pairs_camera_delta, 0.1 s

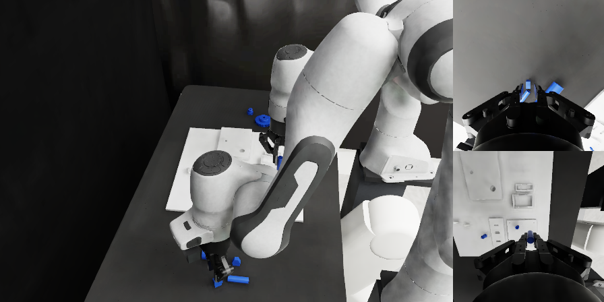R 152 22 1169, 0 77 64, 99 7 -9, 15. L -25 271 949, 0 77 64, -45 -57 68, 27. Camera 880, 0 -77 -64

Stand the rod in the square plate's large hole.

R: position x=-11 y=+32 z=-1 rotation rx=-0.3 ry=+0.0 rz=+0.3 grip=-15 | L: position x=+0 y=+0 z=+0 grip=-1
